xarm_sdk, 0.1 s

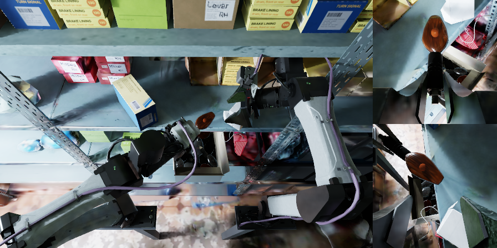R 268 -97 130, 17 89 -42, 99 -17 3, 70. L 201 34 88, 71 -66 -26, -71 -66 -26, 23. Camera -119 41 679, 52 -1 -85, 0 -100 1
right.set_servo_cartesian([267.6, -96.7, 129.6, 175.8, -65.1, 84.1])
right.set_gripper_position(679)
left.set_servo_cartesian([200.8, 33.9, 88.0, -135.1, -68.4, -89.9])
left.set_gripper_position(223)

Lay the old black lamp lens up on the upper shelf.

right.set_servo_cartesian([262.8, -95.8, 128.2, 182.1, -65.6, 78.4])
right.set_gripper_position(687)
left.set_servo_cartesian([237.4, 39.8, 89.2, -136.9, -75.0, -69.5])
left.set_gripper_position(0)
